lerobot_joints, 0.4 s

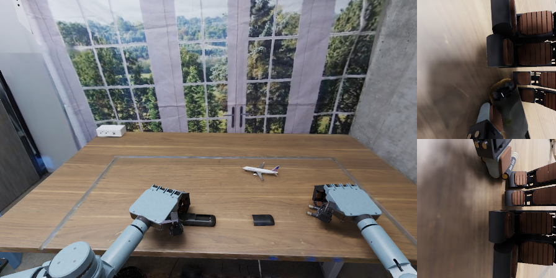R joints 126 -48 20 85 -68 -49 -55, 531 -368 4, 19 14 -97, -92 38 -13, 10, tips -71 -82 99, -71 -104 107, -46 -109 102, -14 -82 62, 5 -92 53. L joints -138 -72 -14 103 37 -55 99, 484 97 8, 8 -12 -99, 100 -1 8, 38, tips -71 78 104, -80 133 114, -53 135 111, -12 82 61, 8 92 52. Torso joints 82. Base. Camera 50 0 526, 88 1 -47, 1 -100 0
{"right_j1.pos": 125.7, "right_j2.pos": -48.0, "right_j3.pos": 19.5, "right_j4.pos": 84.9, "right_j5.pos": -68.0, "right_j6.pos": -49.2, "right_j7.pos": -55.1, "right_grip.pos": 7, "right_thumb_x.pos": -71.4, "right_thumb_y.pos": -82.0, "right_thumb_z.pos": 98.9, "right_index_x.pos": -71.1, "right_index_y.pos": -104.3, "right_index_z.pos": 107.2, "right_middle_x.pos": -46.3, "right_middle_y.pos": -108.7, "right_middle_z.pos": 101.8, "right_ring_x.pos": -14.1, "right_ring_y.pos": -81.7, "right_ring_z.pos": 61.7, "right_little_x.pos": 5.5, "right_little_y.pos": -91.8, "right_little_z.pos": 52.9, "left_j1.pos": -137.6, "left_j2.pos": -71.8, "left_j3.pos": -14.5, "left_j4.pos": 103.1, "left_j5.pos": 37.4, "left_j6.pos": -54.9, "left_j7.pos": 99.0, "left_grip.pos": 26, "left_thumb_x.pos": -70.8, "left_thumb_y.pos": 78.2, "left_thumb_z.pos": 103.7, "left_index_x.pos": -79.8, "left_index_y.pos": 133.4, "left_index_z.pos": 114.2, "left_middle_x.pos": -52.7, "left_middle_y.pos": 134.7, "left_middle_z.pos": 110.6, "left_ring_x.pos": -12.0, "left_ring_y.pos": 82.3, "left_ring_z.pos": 61.2, "left_little_x.pos": 8.2, "left_little_y.pos": 91.6, "left_little_z.pos": 52.4, "t1.pos": 82.1, "forward.pos": 0.0, "left.pos": 0.0, "turn_left.pos": 0.0}

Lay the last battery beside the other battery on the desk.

{"right_j1.pos": 126.1, "right_j2.pos": -47.7, "right_j3.pos": 20.0, "right_j4.pos": 87.3, "right_j5.pos": -65.1, "right_j6.pos": -48.9, "right_j7.pos": -59.1, "right_grip.pos": 18, "right_thumb_x.pos": -72.2, "right_thumb_y.pos": -78.2, "right_thumb_z.pos": 103.3, "right_index_x.pos": -72.3, "right_index_y.pos": -107.0, "right_index_z.pos": 108.9, "right_middle_x.pos": -51.1, "right_middle_y.pos": -121.2, "right_middle_z.pos": 108.9, "right_ring_x.pos": -14.1, "right_ring_y.pos": -81.6, "right_ring_z.pos": 61.6, "right_little_x.pos": 5.5, "right_little_y.pos": -91.8, "right_little_z.pos": 52.7, "left_j1.pos": -137.6, "left_j2.pos": -71.8, "left_j3.pos": -14.5, "left_j4.pos": 103.1, "left_j5.pos": 37.4, "left_j6.pos": -54.9, "left_j7.pos": 99.0, "left_grip.pos": 3, "left_thumb_x.pos": -71.2, "left_thumb_y.pos": 78.2, "left_thumb_z.pos": 103.8, "left_index_x.pos": -79.6, "left_index_y.pos": 133.0, "left_index_z.pos": 114.1, "left_middle_x.pos": -52.6, "left_middle_y.pos": 134.4, "left_middle_z.pos": 110.5, "left_ring_x.pos": -12.0, "left_ring_y.pos": 82.2, "left_ring_z.pos": 61.0, "left_little_x.pos": 8.2, "left_little_y.pos": 91.8, "left_little_z.pos": 52.8, "t1.pos": 82.1, "forward.pos": 0.0, "left.pos": 0.0, "turn_left.pos": 0.0}
